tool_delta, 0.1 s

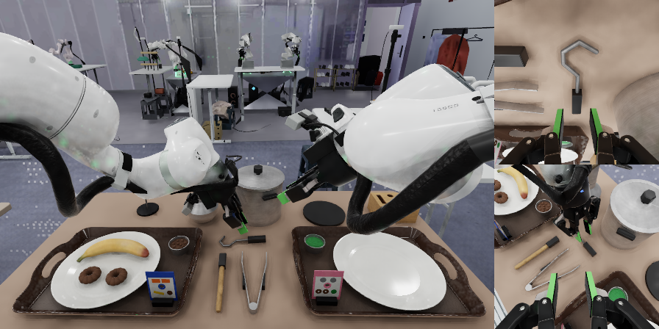R 85 308 494, -58 71 41, 58 0 81, 38. L -21 490 618, 41 91 0, 0 0 100, 37. Camera 555, -1 43 90, 100 2 0

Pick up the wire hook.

R500500500500500500499 L498501510500500500499
